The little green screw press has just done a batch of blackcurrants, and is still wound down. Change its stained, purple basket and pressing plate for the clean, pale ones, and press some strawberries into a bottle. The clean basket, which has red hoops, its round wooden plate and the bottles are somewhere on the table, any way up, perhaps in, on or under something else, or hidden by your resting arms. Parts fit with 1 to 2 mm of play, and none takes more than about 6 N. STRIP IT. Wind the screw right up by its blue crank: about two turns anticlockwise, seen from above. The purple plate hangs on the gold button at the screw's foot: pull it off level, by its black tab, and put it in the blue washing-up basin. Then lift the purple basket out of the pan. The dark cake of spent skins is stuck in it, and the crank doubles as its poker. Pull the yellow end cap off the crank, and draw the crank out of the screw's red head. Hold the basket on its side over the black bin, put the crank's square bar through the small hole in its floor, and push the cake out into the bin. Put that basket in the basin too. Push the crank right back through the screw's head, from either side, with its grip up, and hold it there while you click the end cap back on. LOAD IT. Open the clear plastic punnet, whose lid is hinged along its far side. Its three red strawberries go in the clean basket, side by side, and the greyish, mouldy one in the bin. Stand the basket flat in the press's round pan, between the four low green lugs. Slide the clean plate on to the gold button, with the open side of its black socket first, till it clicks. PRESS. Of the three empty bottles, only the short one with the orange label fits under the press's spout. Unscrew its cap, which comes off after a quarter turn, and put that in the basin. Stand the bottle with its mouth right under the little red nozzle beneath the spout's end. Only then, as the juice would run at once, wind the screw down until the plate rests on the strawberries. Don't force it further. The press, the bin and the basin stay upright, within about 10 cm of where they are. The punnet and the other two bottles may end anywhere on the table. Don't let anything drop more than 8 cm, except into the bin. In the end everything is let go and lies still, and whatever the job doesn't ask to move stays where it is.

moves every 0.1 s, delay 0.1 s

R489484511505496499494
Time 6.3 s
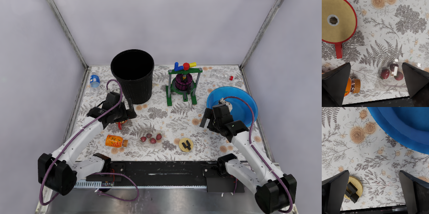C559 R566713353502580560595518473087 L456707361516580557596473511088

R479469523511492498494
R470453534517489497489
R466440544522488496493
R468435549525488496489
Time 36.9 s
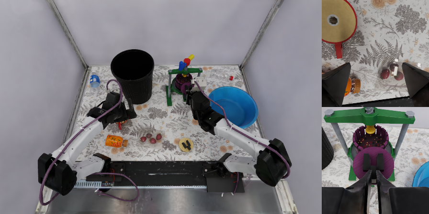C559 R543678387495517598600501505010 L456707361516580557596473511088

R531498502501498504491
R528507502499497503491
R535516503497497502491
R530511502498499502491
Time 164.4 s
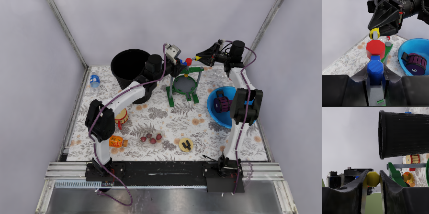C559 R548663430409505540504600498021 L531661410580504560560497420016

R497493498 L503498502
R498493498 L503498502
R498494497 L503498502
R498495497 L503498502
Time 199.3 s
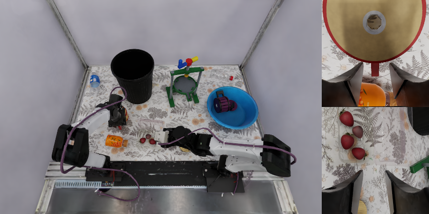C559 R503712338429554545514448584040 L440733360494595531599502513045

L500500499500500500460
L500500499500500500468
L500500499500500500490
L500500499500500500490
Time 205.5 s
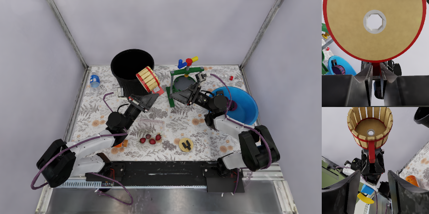C559 R513657365411470534492584554049 L497655362559461571513418444012

hold
L500502500
L500502500
L500502500
L501502500
L501502500
L501502500
L500502500
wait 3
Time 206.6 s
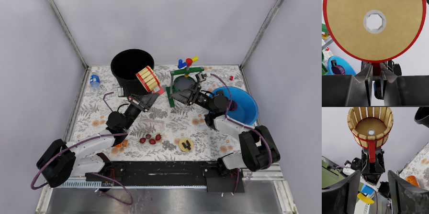C559 R513657365411469534492583555049 L497655362559461571513418444012

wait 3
R492498503501499501500
R485495505502498502500
R479492508502498503495
R478490512502499504495
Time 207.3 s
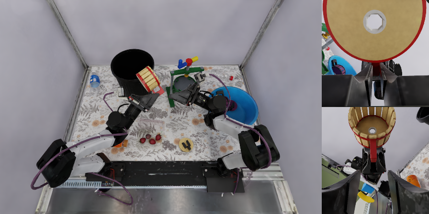C559 R510657364410469530490583555048 L497656362559462571514418444012

R484489513502501504500
R488489513502503504500
R490489512501504503500
R490490512501504503500
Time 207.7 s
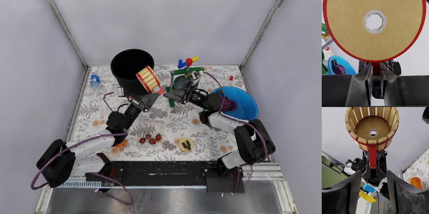C559 R505655365410467528487582555045 L497655362559462571514418444012

R490491512501503502500
R489494514500503501500
R489496515500504500500
R490497514499504500500
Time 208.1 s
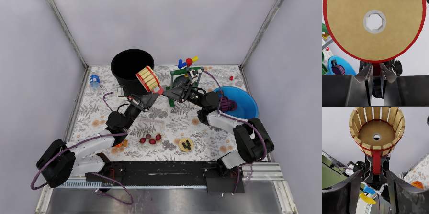C559 R503653366410465527485581557045 L497655362559461571513418444012

R493500513498504500500
R495502513498504500500
R496503513498503500500
R496503512498503499500
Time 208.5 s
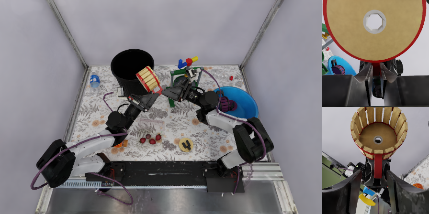C559 R502652366411464528486581557045 L497655362559461571513418444012

R496502511498503500500
R497500509498503500500
R498500506
R499501503
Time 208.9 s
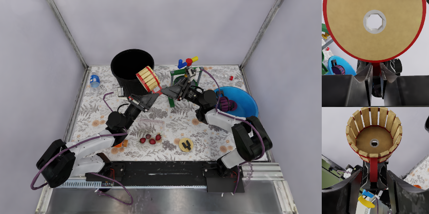C559 R501653368411465530487581556045 L497655362559461571513418444012

R499501502
hold
hold
hold
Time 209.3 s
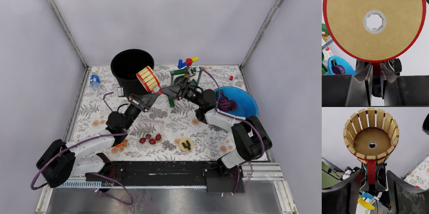C559 R501653369412465531488582556045 L497655362559461571513418444012

hold
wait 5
R500498499501499500460
R500498499501499500460
R500498499501499500467
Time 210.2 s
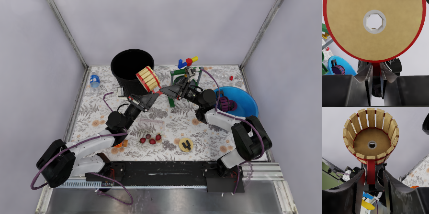C559 R501652369412465531487582556011 L497656363559462571514418444012

R500500499500499500489
R500500499500499500489
R500500499500499500489
L501500500500501500525
L501500500500501500525
L501500500500501500522
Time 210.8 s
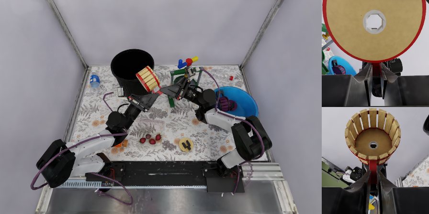C559 R501653369411466530487582556012 L497655362559461570513418444033

R500497500 L501502500
R501496500 L501503501
R501496500 L501503501
R501497500 L500503502
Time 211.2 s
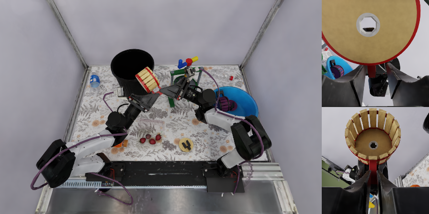C559 R501653369411466530487582556012 L497655362560460570513419443035

R501497500 L500503502
R501497500 L500503502
R501497500 L492510491499499502500
R500498500 L484517481498499503500
R500498500 L476525472498499504500
R501498500 L480524479497499504500
R501498500 L486533489494497513500
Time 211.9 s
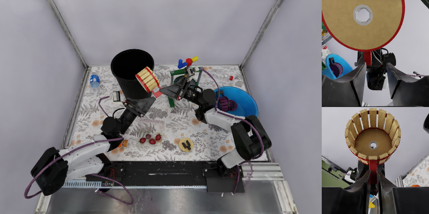C559 R501653369411466530487582556012 L490655354559458569510419442035

R501498500 L493543497490495522500
R509508508504501494490 L496552500487495528500
R517517517508501489490 L497556501486494531500
R518519517508500487490 L500552506487495528500
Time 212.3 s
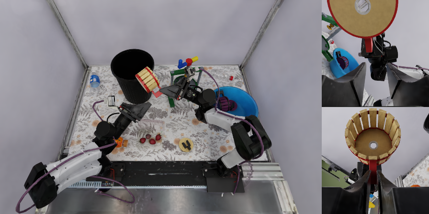C559 R502653370410467529489581558012 L487661351563470572523419446035

R522531513510500483490 L500548506488494528500
R520543504510498480490 L497542505490494528500
R516543499508497481490 L496532503492494523500
R520547495509497481490 L494530502493494523505
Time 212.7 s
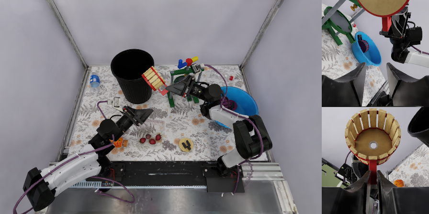C559 R509658375407475528500575566012 L489672350567494574542421456035

R523551491509497480490 L493532502493494524505
R521547489508497482490 L492530503494494522500
R523547488509497481490 L491531502493494523500
R524548487510497480490 L491532501493493525500
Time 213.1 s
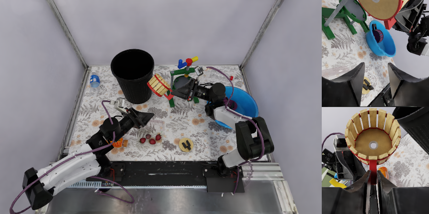C559 R515667374404487526511568572012 L488679349565510575556427461040

R522547487508497481490 L491529501494493523500
R525551487508497481490 L491529501494493523500
R526554486508496480490 L488535502494493525500
R523552485506496482490 L488530503495493523500
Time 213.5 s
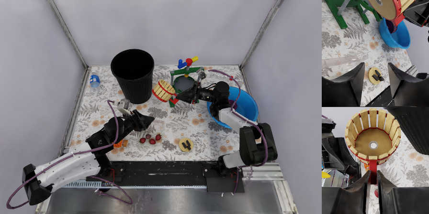C559 R522676373404500526522556580012 L488686348560526575569435467040

R525554484506496481490 L488529501495493524500
R525555481507496481490 L488530500495493525500
R522550481505495483490 L488525501496494522500
R523551479506495482490 L486527501495493523500
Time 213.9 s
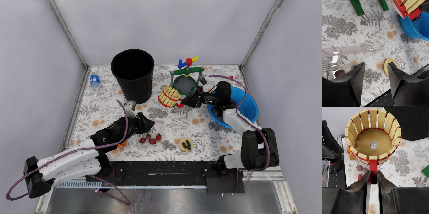C559 R529687373405514529532544584012 L488695346552543573581449473040

R523552477507495481490 L485529500495493524500
R520544478506495485490 L486524500496493521500
R521544477507496483490 L487527498496494523505
R521548474508495482490 L485528499495493524505
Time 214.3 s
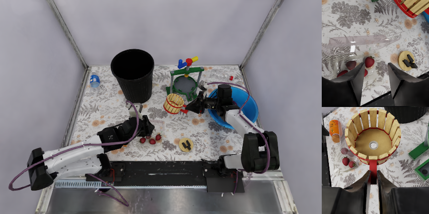C559 R534697371408527530538530588012 L486703344542557571590464476041

R516542475505496485490 L486521501497493520500
R515545471505496484490 L486525500496492522500
R514546469507496483490 L484527499496492524500
R513551467508496481490 L485533503495492526500
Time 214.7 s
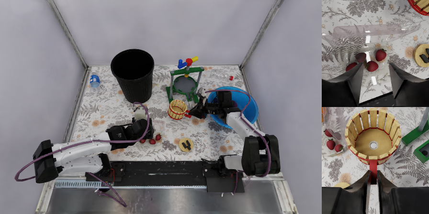C559 R539707367414539533542515590012 L485711342528568568596480481044

R511553466508496481490 L484538505495493526500
R507547474505496486490 L483537513498493519500
R504540480503496491490 L485532520501494512500
R502531490502496496490 L488518520503495506500
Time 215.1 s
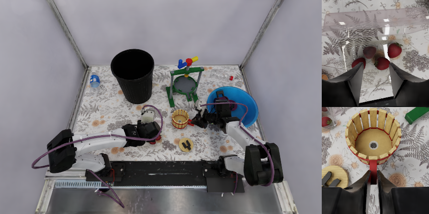C559 R542720360422551535543503590012 L484723342512577562599497484044

R500528493502496499490 L489511516504496504500
R498523492500496501490 L489508508503498505500
R497517490499496501490 L489508505503499506500
R496509490499496502490 L487509504502499507500
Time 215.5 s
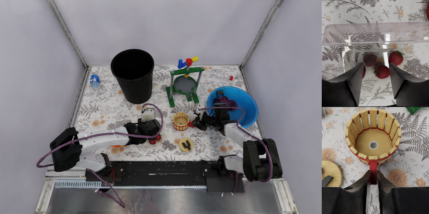C559 R543725360423552537543499590012 L485723346513576564599495486044

R496508489499496502490 L486509503502499508500
R496509487498495502529 L486508503502498507500
R496509486497495502529 L489505504502498505500
R496508486497496502526 L493502503502499503500
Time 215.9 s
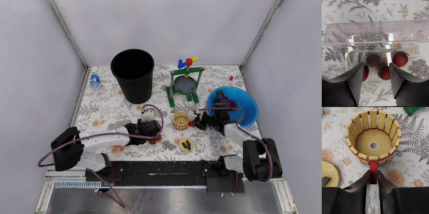C559 R543725361423552538543497590037 L483726346509576565599500486044

R497507488496496502500 L496500502
R497505491497497502500
R498502495498498501500
R499501497
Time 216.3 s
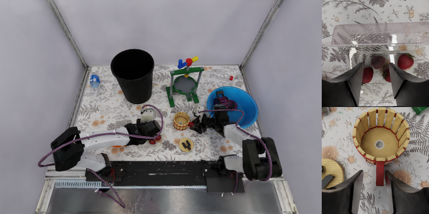C559 R542727358421551534540500592039 L481726347507575566599502487044

R500501498
R501501498
R507489496
R512476494
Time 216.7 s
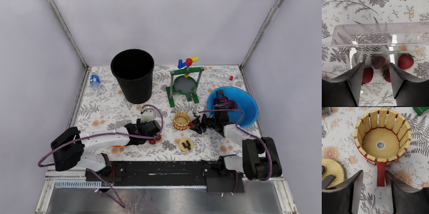C559 R542727358421551533539500592039 L481726347507575566599502487044

R517464493
R519454496501502500500
R522454495499505500500
R524459490497507500500
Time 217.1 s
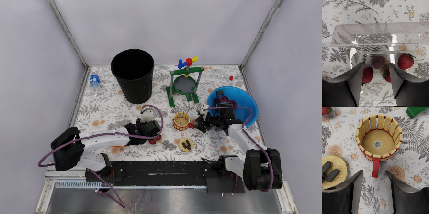C559 R547715357421550536541498591039 L481726347507575566599502487044

R518472490496506500500
R520472492496511500500
R522471493496515501500
R521473497497515500500
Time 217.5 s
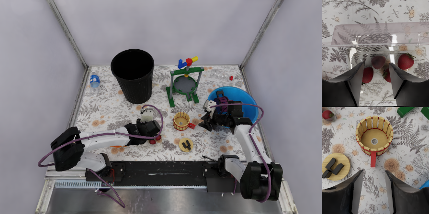C559 R553707355425551542548499588039 L481726347507575566599502487044

R524469500498519500500
R525471501496522500500
R532470502495527500500
R536467503496530500500
